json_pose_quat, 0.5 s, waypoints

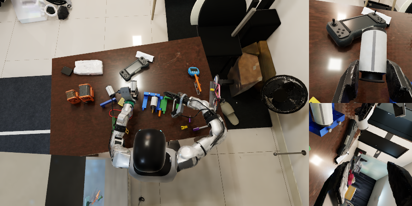R 344 -70 181, 44 83 -34, -9 41 91, 54. L 415 137 82, 94 -13 -32, -7 -98 18, 40. Camera 1 -12 1078, 31 2 -95, 1 -100 -1
{"right": {"position": [0.344, -0.070, 0.181], "rotation": [0.211, 0.086, 0.813, 0.535], "gripper": 0.054}, "left": {"position": [0.415, 0.137, 0.082], "rotation": [0.093, 0.813, 0.021, 0.574], "gripper": 0.040}}

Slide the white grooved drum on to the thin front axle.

{"left": {"position": [0.372, 0.098, 0.097], "rotation": [0.276, 0.768, 0.083, 0.571], "gripper": 0.000}}
